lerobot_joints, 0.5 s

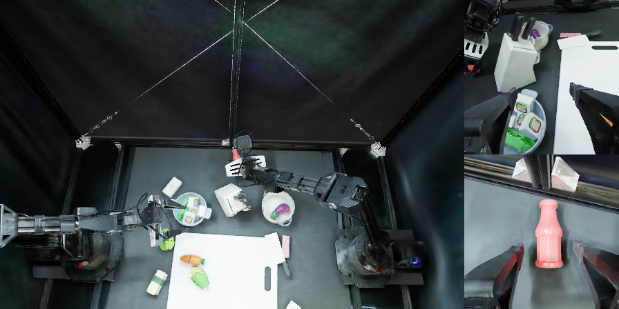R joints -32 32 5 -51 28 84, 351 -29 22, 58 26 -77, 31 -95 -9, 55. L joints 15 -31 69 9 -18 -1, 80 146 175, 18 -92 -36, -98 -16 -9, 60. Camera -216 17 1256, 44 -2 -90, 2 -100 2
{"right_j1.pos": -32.0, "right_j2.pos": 31.8, "right_j3.pos": 5.3, "right_j4.pos": -50.6, "right_j5.pos": 27.6, "right_j6.pos": 84.3, "right_grip.pos": 91, "left_j1.pos": 15.0, "left_j2.pos": -30.8, "left_j3.pos": 69.1, "left_j4.pos": 8.8, "left_j5.pos": -17.7, "left_j6.pos": -1.1, "left_grip.pos": 100}

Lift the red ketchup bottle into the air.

{"right_j1.pos": -31.9, "right_j2.pos": 31.8, "right_j3.pos": 5.3, "right_j4.pos": -50.2, "right_j5.pos": 27.7, "right_j6.pos": 83.2, "right_grip.pos": 23, "left_j1.pos": 15.0, "left_j2.pos": -30.8, "left_j3.pos": 69.1, "left_j4.pos": 8.8, "left_j5.pos": -17.7, "left_j6.pos": -1.1, "left_grip.pos": 100}
